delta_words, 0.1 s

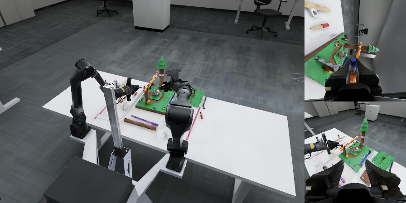R 93 647 964, -27 53 81, 95 -1 32, 60. L -112 773 1129, 63 25 74, 9 -97 25, 12. Camera 926, 0 62 78, 100 1 0

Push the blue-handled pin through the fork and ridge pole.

R right 0 open 1 L right 4 cw 1 close 12
